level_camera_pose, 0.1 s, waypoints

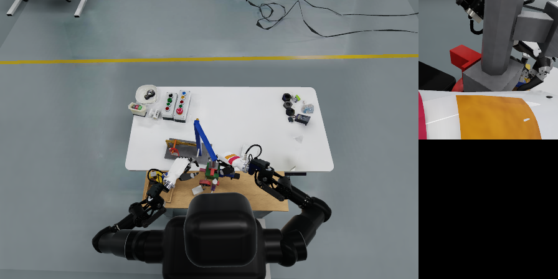R 13 1016 346, -85 38 -38, -45 -13 88, 20, tips -70 114 181, -80 164 200, -69 120 144, -87 119 134, -108 124 126. L -61 1053 354, 92 38 0, 4 -9 100, 26, tips -1 142 170, 5 192 183, 17 144 132, 32 153 122, 53 161 116. Camera 1237, 0 90 44, 100 1 0
R503754336415538462455487588020t500500500i500500500m500500500r500500500l500500500 L485763339592538500504491600026t500500500i500500500m500500500r500500500l500500500

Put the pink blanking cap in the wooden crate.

R503754337415537463455487589004 L487764339592538500503492600032
